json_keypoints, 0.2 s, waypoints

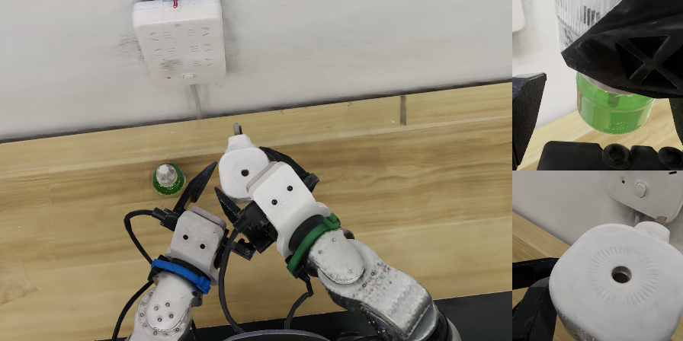R 287 14 237, 71 56 -42, 63 -78 3, 61. L 283 19 200, 84 -51 -20, -52 -85 -2, 69. Camera 105 13 1043, 23 -1 -97, -6 -100 0
{"right": {"points": [201.9, -53.1, 287.3, 262.1, 45.6, 235.7, 312.9, -17.3, 237.9]}, "left": {"points": [183.0, 80.3, 224.1, 259.8, -19.1, 199.1, 306.7, 56.9, 200.8]}}

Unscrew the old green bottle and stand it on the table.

{"right": {"points": [202.0, -53.9, 285.2, 274.7, 28.6, 232.9, 300.0, -3.2, 233.9]}, "left": {"points": [185.6, 72.4, 219.5, 271.9, -10.6, 193.4, 298.2, 31.5, 193.8]}}
